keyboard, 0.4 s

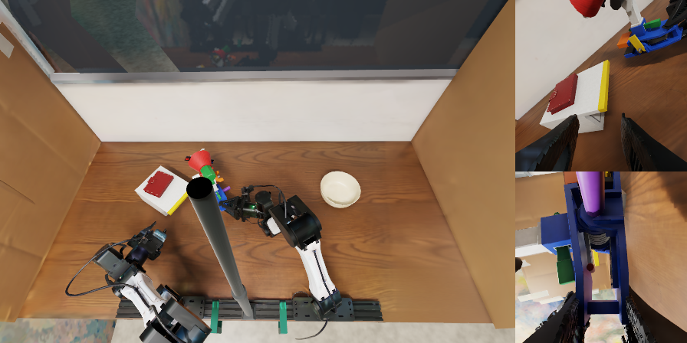R -147 926 450, -97 13 21, 11 99 -10, 33. L -357 850 326, 28 29 91, 75 53 -40, 35. Camera 1017, -1 83 55, 100 1 0

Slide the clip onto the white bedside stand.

R> a30 r1 s38 k2 q16 j2 x12 L> f1 s1
